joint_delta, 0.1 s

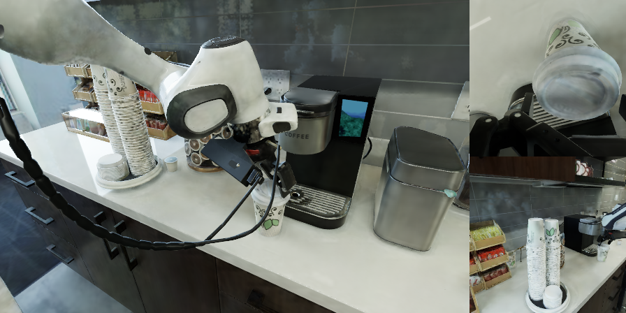R joints -13 15 -15 -113 11 148 -17, 616 -310 135, 33 -12 -94, 33 95 -1, 88. Camera 178 -533 478, 70 53 -47, 59 -81 -3

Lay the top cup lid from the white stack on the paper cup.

R508438491480475458515500
